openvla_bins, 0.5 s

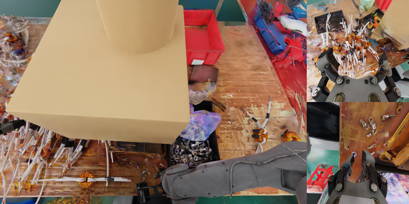R 35 349 662, -20 42 89, -25 -90 37, 22. L -427 31 432, 31 -43 85, 93 33 -17, 121. Camera 802, 1 -42 -91

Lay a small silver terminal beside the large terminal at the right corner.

121 110 135 134 118 94 55 128 128 128 128 128 128 255
